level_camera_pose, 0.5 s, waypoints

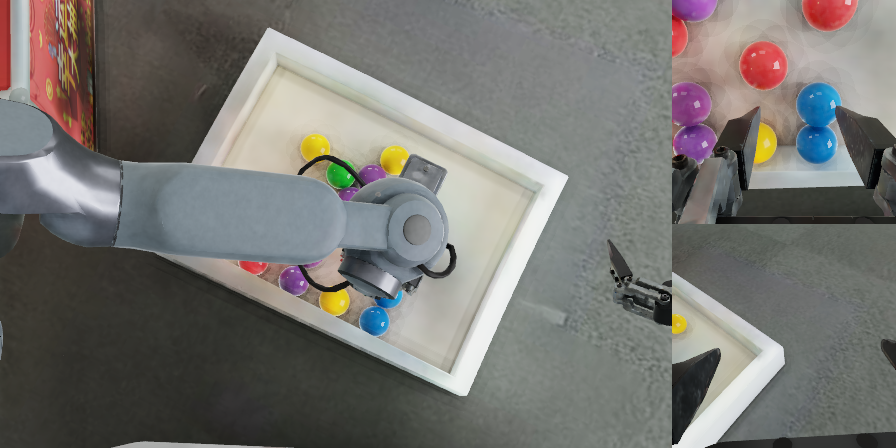R 340 947 174, -18 58 80, 97 -1 23, 101. L 53 1094 148, 0 100 0, 90 0 -45, 50. Camera 1188, 0 98 19, 100 0 0
R585737293482558580597499523101 L513773287500600500590500455050

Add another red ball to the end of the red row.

L510776294500600500590500456050
